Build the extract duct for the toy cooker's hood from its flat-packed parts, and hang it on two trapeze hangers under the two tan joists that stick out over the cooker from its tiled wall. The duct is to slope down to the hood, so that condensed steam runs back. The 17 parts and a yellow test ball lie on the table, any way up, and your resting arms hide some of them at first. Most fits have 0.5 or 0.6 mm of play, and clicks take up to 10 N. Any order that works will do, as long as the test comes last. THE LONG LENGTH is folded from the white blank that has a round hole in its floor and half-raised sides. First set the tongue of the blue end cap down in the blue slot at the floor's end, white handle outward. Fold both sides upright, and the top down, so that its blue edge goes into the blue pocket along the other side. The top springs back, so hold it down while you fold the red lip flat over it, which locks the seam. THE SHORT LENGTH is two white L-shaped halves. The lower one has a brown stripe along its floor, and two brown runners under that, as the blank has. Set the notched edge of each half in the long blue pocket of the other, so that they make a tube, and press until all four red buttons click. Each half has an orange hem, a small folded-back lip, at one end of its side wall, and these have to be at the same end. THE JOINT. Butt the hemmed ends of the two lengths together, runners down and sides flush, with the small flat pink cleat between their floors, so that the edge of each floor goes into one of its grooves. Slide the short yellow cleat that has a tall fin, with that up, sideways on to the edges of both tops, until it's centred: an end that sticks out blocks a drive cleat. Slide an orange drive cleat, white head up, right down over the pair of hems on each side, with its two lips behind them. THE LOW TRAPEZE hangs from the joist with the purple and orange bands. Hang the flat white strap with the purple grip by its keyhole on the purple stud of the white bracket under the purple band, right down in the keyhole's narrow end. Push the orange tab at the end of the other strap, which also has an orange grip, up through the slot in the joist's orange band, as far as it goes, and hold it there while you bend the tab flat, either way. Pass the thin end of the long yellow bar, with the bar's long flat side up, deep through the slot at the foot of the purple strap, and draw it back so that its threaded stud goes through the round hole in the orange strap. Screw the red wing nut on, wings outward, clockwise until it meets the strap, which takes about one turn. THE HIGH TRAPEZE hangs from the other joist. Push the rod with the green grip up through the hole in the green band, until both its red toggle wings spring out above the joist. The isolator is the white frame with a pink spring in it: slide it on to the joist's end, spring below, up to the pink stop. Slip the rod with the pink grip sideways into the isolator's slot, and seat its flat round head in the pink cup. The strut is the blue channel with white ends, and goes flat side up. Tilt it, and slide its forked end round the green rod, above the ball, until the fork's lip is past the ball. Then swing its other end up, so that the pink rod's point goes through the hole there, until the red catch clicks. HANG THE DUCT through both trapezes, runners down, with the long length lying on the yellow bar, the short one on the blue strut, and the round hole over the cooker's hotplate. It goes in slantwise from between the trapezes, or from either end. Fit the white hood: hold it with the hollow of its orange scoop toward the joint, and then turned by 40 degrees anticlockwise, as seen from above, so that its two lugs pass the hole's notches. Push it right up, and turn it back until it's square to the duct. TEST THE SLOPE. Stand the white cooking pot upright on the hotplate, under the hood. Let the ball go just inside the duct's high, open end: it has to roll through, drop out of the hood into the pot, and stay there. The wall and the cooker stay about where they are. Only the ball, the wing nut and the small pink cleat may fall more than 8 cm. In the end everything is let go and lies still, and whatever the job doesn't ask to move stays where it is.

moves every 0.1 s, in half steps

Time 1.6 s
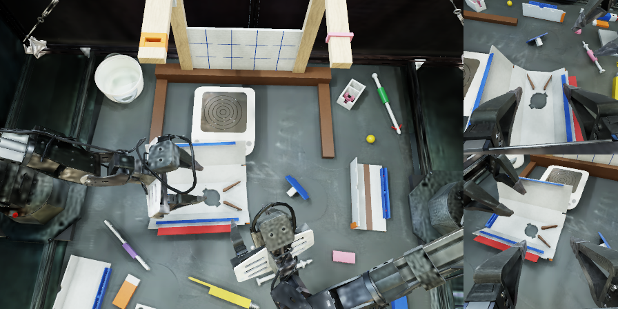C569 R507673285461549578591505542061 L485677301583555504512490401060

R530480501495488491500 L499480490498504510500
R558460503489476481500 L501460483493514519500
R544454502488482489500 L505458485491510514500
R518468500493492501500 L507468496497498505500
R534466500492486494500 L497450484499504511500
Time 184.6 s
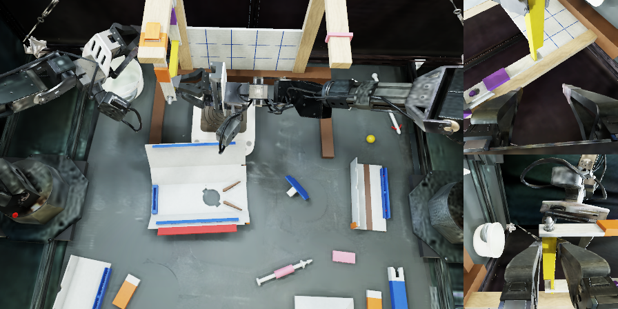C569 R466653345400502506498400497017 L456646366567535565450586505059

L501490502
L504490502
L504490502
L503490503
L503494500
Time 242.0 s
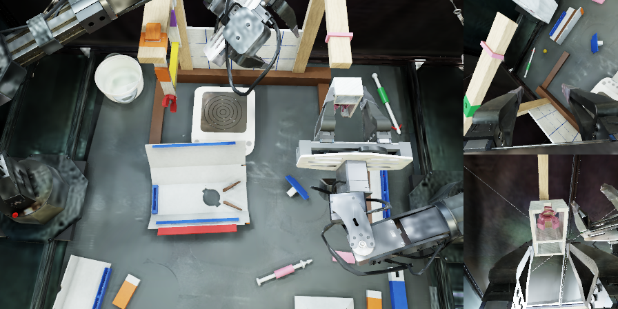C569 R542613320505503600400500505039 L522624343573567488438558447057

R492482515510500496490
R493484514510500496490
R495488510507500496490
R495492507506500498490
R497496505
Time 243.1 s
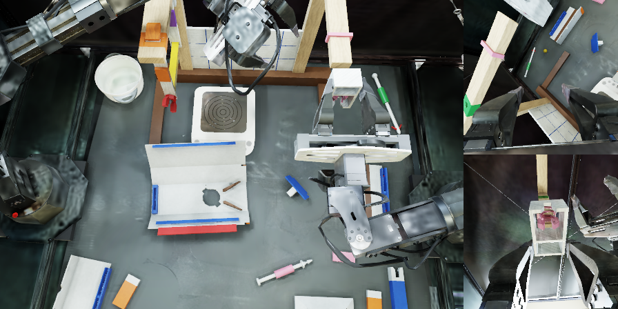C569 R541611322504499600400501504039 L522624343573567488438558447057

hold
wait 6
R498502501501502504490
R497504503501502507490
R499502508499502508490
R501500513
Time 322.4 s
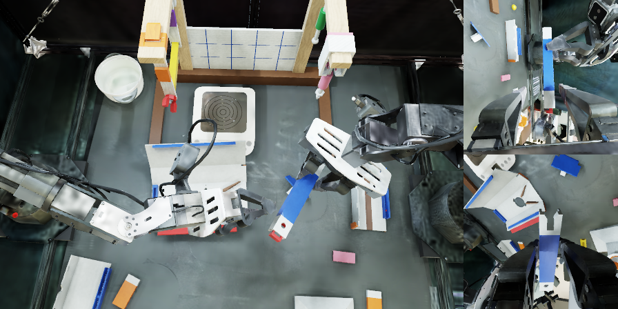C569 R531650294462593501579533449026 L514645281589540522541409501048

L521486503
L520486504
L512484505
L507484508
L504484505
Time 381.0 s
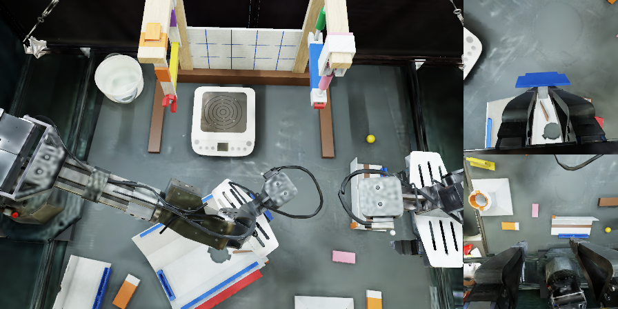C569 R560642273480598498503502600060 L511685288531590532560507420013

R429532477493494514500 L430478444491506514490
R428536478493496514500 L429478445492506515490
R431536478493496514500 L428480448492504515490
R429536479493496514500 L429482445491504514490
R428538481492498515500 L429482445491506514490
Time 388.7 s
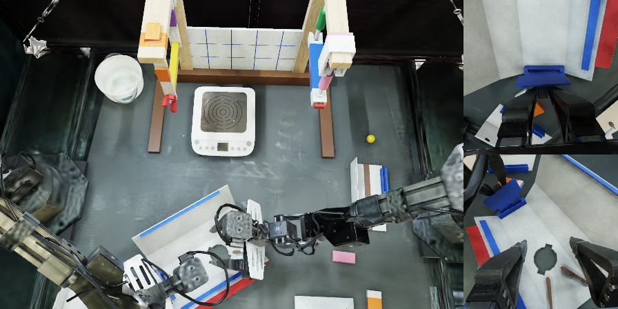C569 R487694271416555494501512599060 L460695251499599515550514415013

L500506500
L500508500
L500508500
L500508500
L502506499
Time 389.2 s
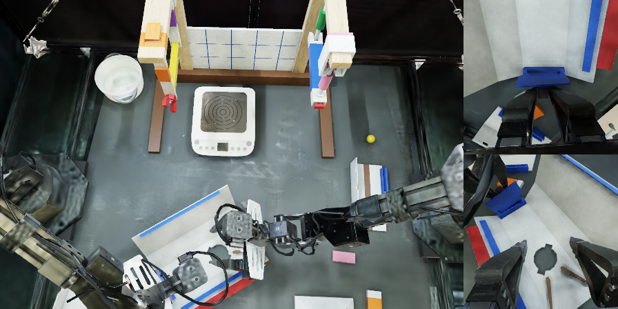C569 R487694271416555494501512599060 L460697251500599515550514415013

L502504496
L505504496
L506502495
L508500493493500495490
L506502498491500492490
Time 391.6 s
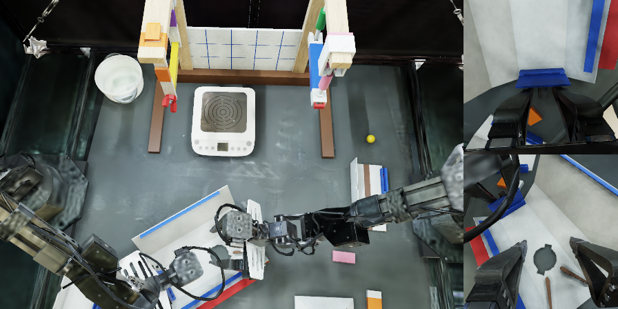C569 R487694271416555494501512599060 L460700250506600505550502414026

hold
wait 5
R502480475502506499487 L499470496
R502472466500506497487 L497472497
R498458443497508497493 L498450494
R496454440496506498500 L502460490
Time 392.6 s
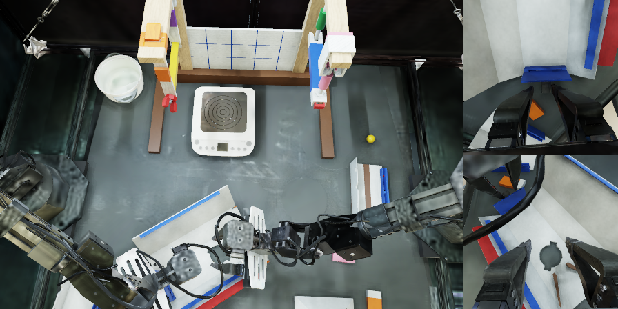C569 R488691267418557498504509600048 L459696251505600507551503414026

R494448439494510500485 L503444497
R496452440493512498485 L503460497
R496446432493514498491 L503448500
R498452440492512497500 L504460499
R503456434492518494484 L494458521486492496491
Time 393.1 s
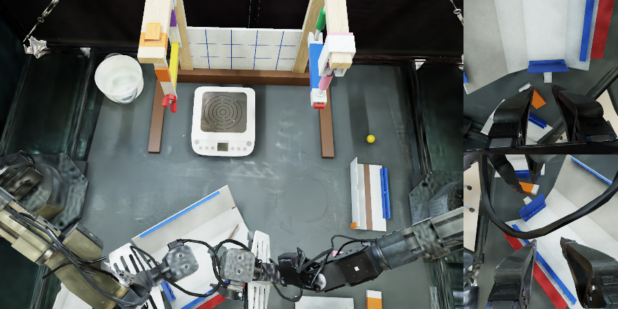C569 R488684257420559504511508599032 L458689252505600506550503413026

R505460432494526490485 L483458541476488494491
R506466434496526490492 L478462548475486493495
R512480429497526487488 L474466552475484493494
R514496437500530482489 L464468553475486495495
R509502450501522486500 L472478541482490497500
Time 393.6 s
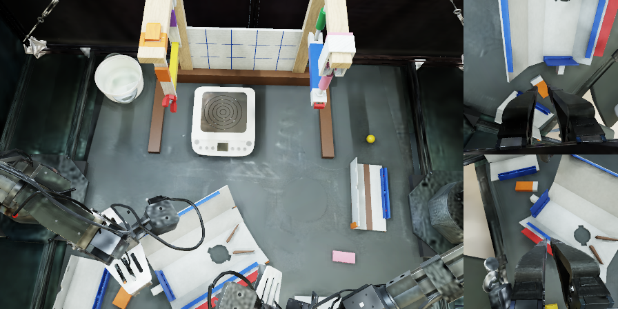C569 R491677245429567522535506593004 L453680263511599488558484420013

R511504448501524486496 L473480542479488497500
R511506445501530483500 L466480546477488498500
R517506443501536480500 L470482560469482495492
R521510439503534479500 L476490566464480495492
R519524452503534479500 L496510562461476494492
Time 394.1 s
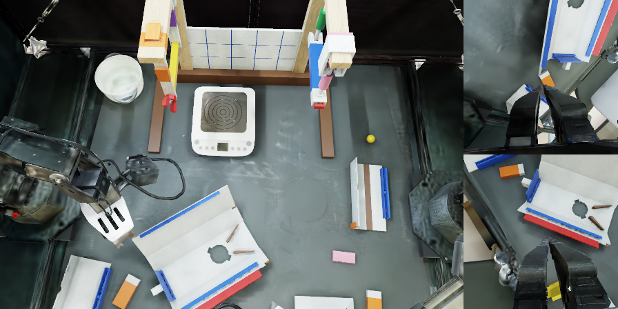C569 R496678236448576540559498581000 L447676276518593468563465431001

R518534469504536480500 L512528556459476496500
R516552497502530485500 L524540543462478496500
R514564519502524487500 L530548535466480498500
R504556523501516492500 L527540522473484500500
R499552530500512494500 L532546522473484500500
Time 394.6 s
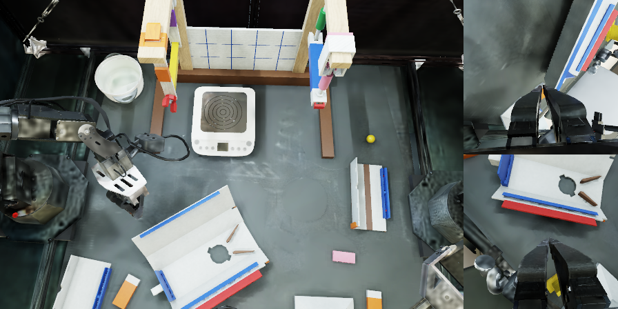C569 R500689237467580550573488567000 L452684286528582450568447450000

R500556537502510496500 L539552527467482499500
R501544526502506499500 L530542522474484501500
R499528511 L539532517479486500500
R498514501 L548528509482490500500
R498512501 L543518507486492499500
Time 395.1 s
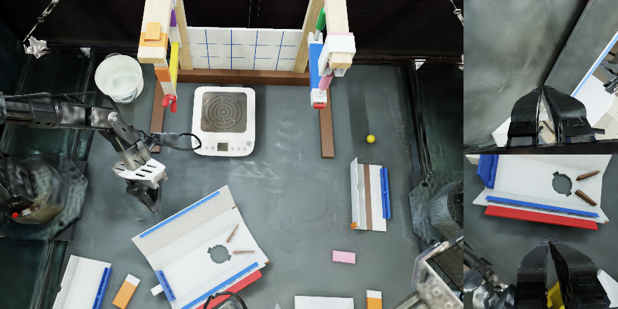C569 R501694241470580551576488564000 L460692290533573440571439465000

R497510500 L545508506493494498500
R496508501 L547502502
R497510500 L544500499
R496506498 L534498494
R497504500 L530498495
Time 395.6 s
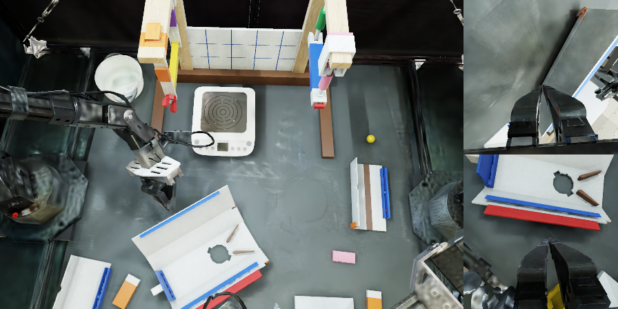C569 R500695241470580552576487564000 L466692291535572440571438467000

L527500495
L527498495
L524500495
L524498495
L526498493
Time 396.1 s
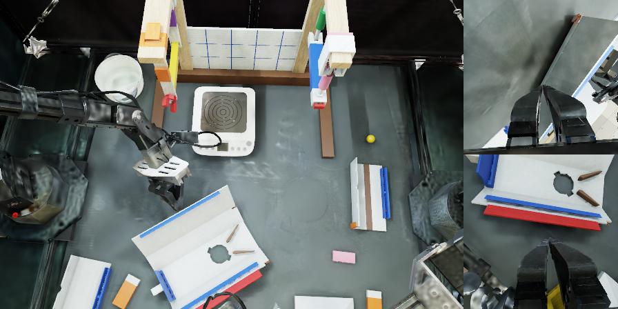C569 R500695241470580552576487564000 L471693291535572440571438467000

L519498494
L513498494
L510498496
L509498495
L509498495
L509498495
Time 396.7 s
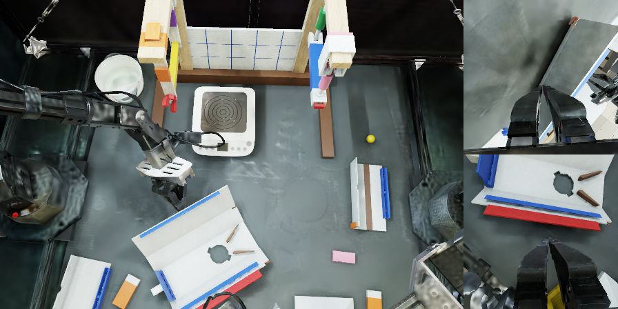C569 R500695241470580552576487564000 L472692291535572440571438467000

L505498496
hold
hold
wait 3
R497514505 L503514495
R492526512500498500500 L504530486500502500500
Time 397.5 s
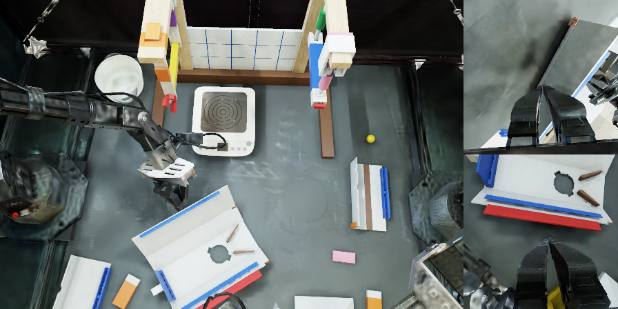C569 R500696241469580552575487565000 L473694290535571439572438468000

R490534519 L504540483503504500500
R492538528502498499500 L503542482
R492528533 L503536479
R492514533 L503530479501502502500
R494500529 L503518476
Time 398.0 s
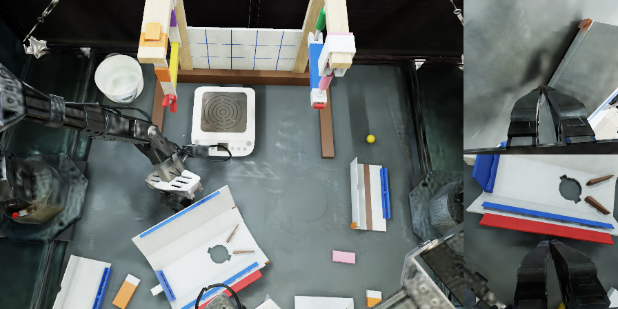C569 R497700245468580551575488566000 L475701285534572440572439467000

R495492528 L506506476
R495486525 L509498477
R494482527 L510494478
R488476529 L512492477
R488472532 L512490477
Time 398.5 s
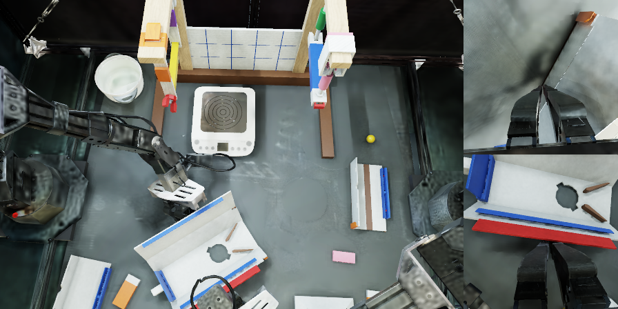C569 R495700249469580552574486566000 L477701280533573440572439466000

R484468530 L513486478
R485468529 L513484478
R484470524 L514482480
R483476523 L513484481
R486480515 L509486486
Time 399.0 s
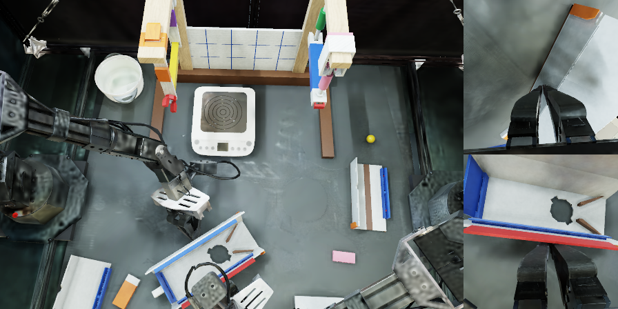C569 R494699254470580553574485565000 L480699276532573440573440466000

R486480515 L509492489
R488478513 L509494486
R488480513 L508496488
R486478515 L509496486
R486478517 L508498488
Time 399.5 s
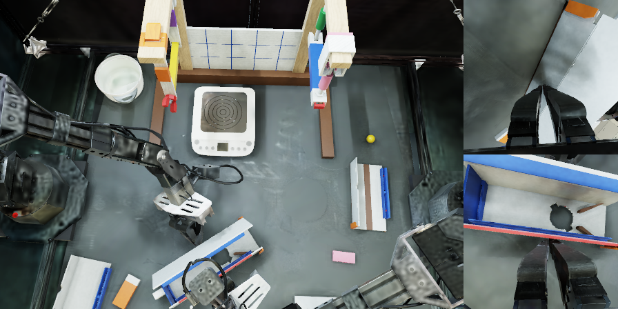C569 R492699256470580552574485566000 L481699273533573440572439466000

R488478516 L505498490
R488476516 L504498489
R488476516 L503496492
R489478518 L502496490
R489476518 L502496490
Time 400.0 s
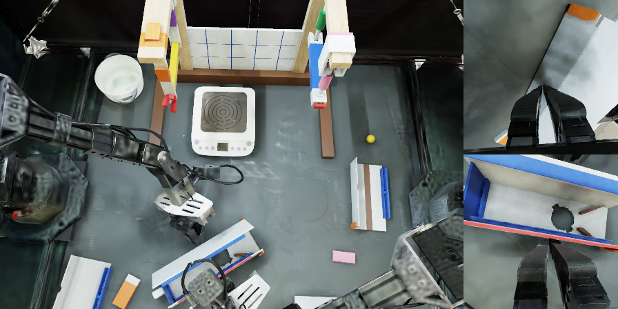C569 R492699255469580551573485567000 L482699273533573441572440466000

R489478518 L503496492
R490482519 L501496492
R493484519 L501496492
R493486519 L501496492
R497486508 L497496497
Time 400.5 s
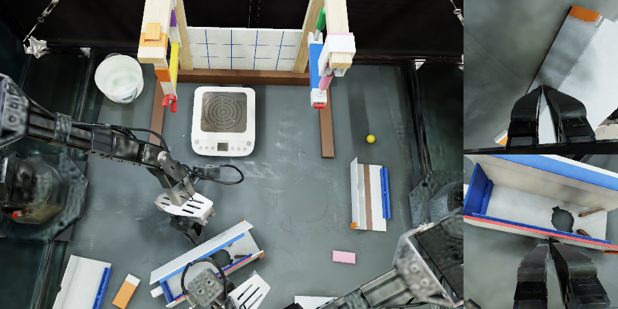C569 R492698255469580551573486567000 L482699273533573441572440466000

R504492499 L494496505
R504492499 L491498511
R503494497 L488498516
R502494499 L484500522
R503496495 L483500526
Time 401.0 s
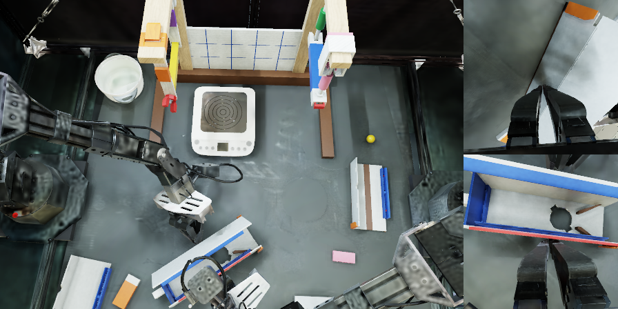C569 R492697256469580552574486566000 L481699275533572439572439466000

R503498492 L484484522
R507500486 L489466515
R507500486 L492456509
R505502490 L494452511
R505504490 L500454506
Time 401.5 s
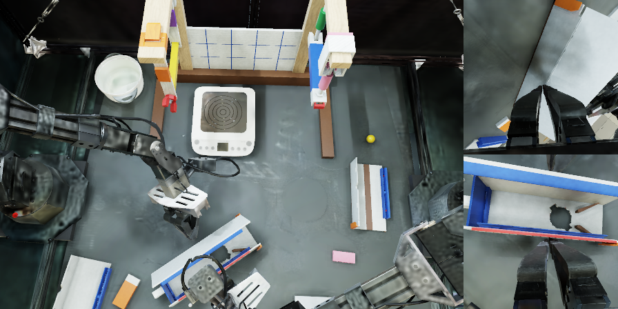C569 R492696256469579552575487565000 L479692275532573439572440466000

R505506493 L506458500
R502502496 L513466491
L515470481
L516474476
L516478476
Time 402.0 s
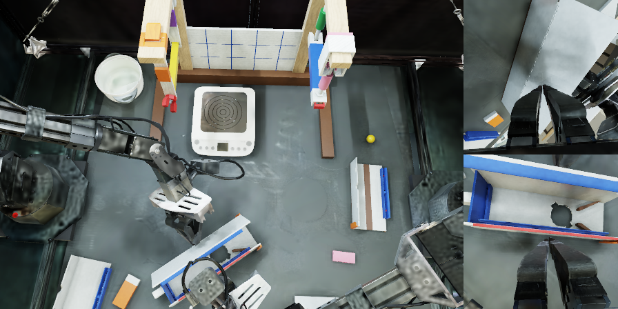C569 R492696255468580552574487566000 L481686271532573439572440466000

R502504499 L517488483
L512498487
L511506491
L511512491
L508514491
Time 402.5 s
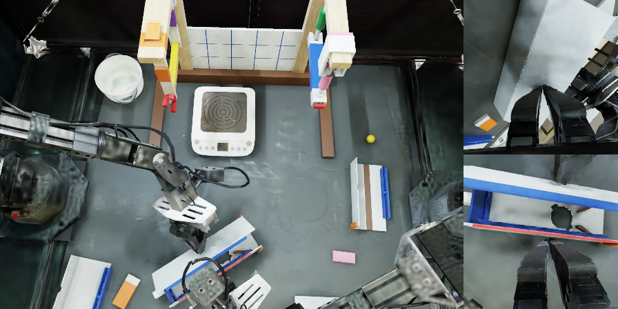C569 R492696255468580552574487566000 L484686267533572439572439466000

L508514491
L509514489
L509514489
L511512488
L509514489
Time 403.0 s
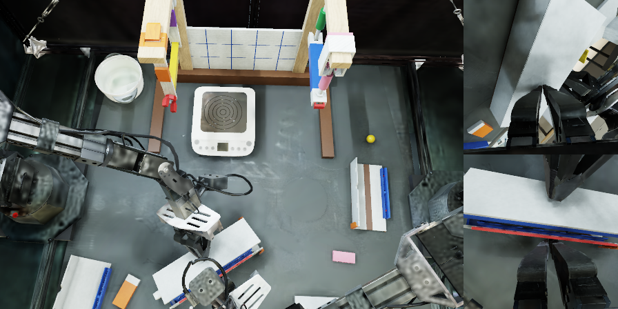C569 R492696255468580552574487566000 L486689264533572439572439467000

L508516488
L506518492
L505518493
R500502503 L506518498
L502514499
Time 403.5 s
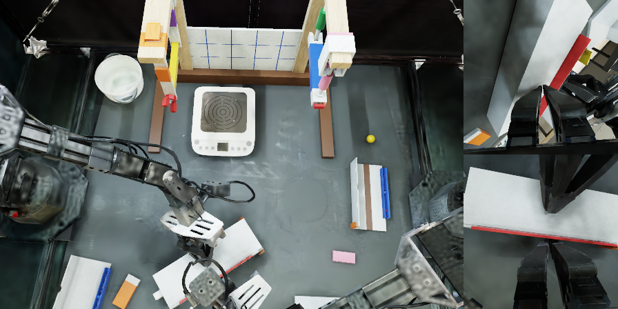C569 R492696255469580552574487566000 L487692262533572439572439467000

L500514503
L497518505
L494522505
L492528507
L491526508
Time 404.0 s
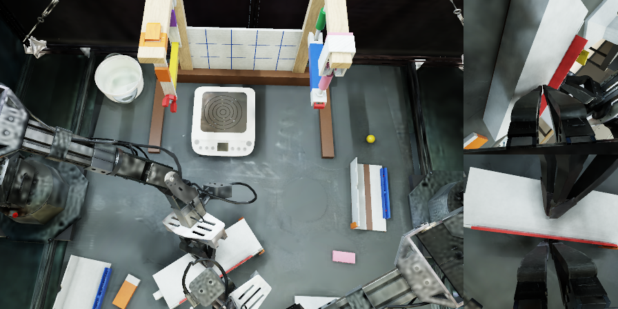C569 R492696255469580552574487566000 L488692261535571438571437468000

L488524508
L487524509505502503500
L487524509505502503500
L487524509505502503500
L487524509505502503500
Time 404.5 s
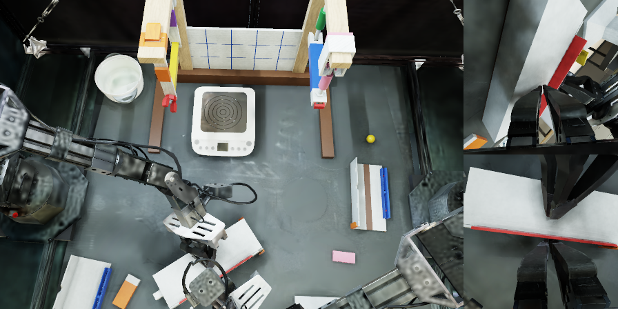C569 R492696255469580552574487566000 L488692261535570438570437468000

L485524510505502503500
L485524510504502505500
R505498496 L485524510504502505500
R509494489499496498500 L485526510504502505500
R511490488 L485526510504502505500
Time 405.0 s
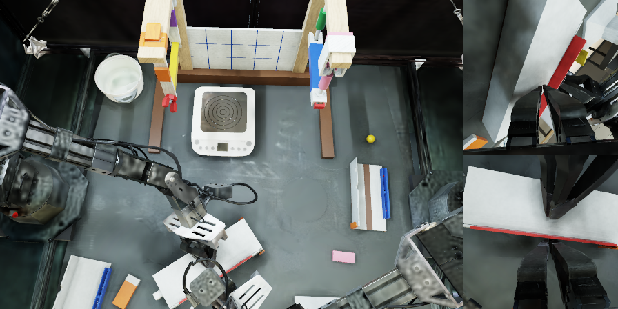C569 R492697255469580552574487566000 L489692261536570438570436468000

R512486484499494498500 L485524510504500505500
R515482487 L485524510505500503500
R516478494 L486524512507502505500
R516480500 L485522510505502503500
R515478505 L484524512504502505500
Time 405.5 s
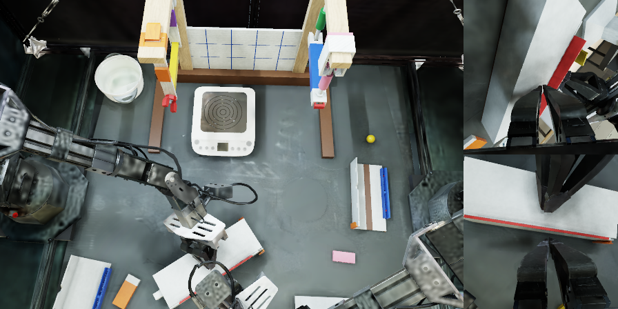C569 R495696254469580551573485567000 L489692261536570438570436468000

R515480505 L484524512505502506500
R517478504 L485524510505502506500
R515480505 L482526510505502506500
R517480507 L484526512505502506500
R514480507 L484526512505502506500
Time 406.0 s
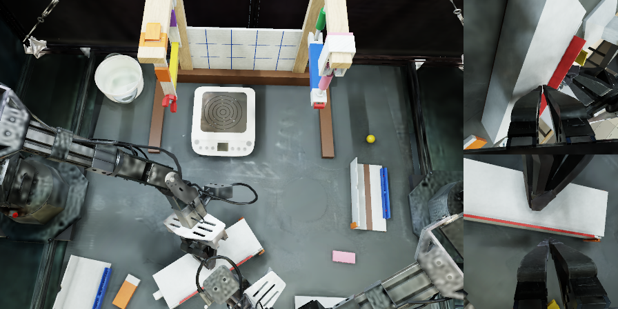C569 R499694256469580551572485567000 L489692261536570438570436468000

R514480507 L485522510504502505500
R511482509 L484526512505502506500
R508484512 L485524513507502505500
R501486513 L484524512505502506500
R496486517 L484524512507502505500
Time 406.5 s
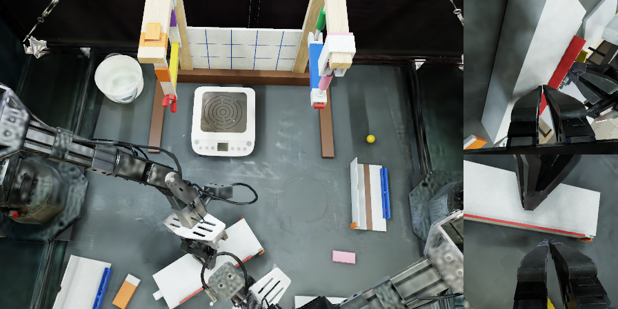C569 R501693257469580551572485568000 L489692261536570438570436468000

R490486522 L484524512507502505500
R491486523 L484526512505502506500
R494488518 L484524512504502505500
R495488515 L482526510505502506500
R493488519 L482526513505502506500
